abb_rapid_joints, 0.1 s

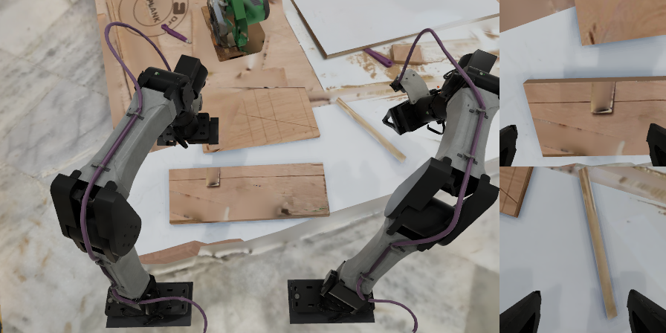R joints -31 117 110 -67 -23 -56, 421 -412 181, 42 19 -89, 45 -89 2, 61. L joints -19 110 103 -77 -2 -19, 366 110 168, 10 1 -100, 1 -100 -1, 90. Camera 7 -34 829, 40 0 -92, -2 -100 -1
T_ROB_R: MoveAbsJ [-31.4,117.1,110.5,-67.3,-22.6,-55.7], vmax, fine, tool0;
T_ROB_R: g_MoveTo 61.3;
T_ROB_L: MoveAbsJ [-19.1,110.3,103.1,-77.5,-2.1,-19.3], vmax, fine, tool0;
T_ROB_L: g_MoveTo 89.6;

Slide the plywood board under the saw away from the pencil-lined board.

T_ROB_R: MoveAbsJ [-32.5,125.0,117.9,-70.8,-26.3,-62.6], vmax, fine, tool0;
T_ROB_R: g_MoveTo 55.9;
T_ROB_L: MoveAbsJ [-21.5,118.0,109.5,-82.0,-0.1,-22.7], vmax, fine, tool0;
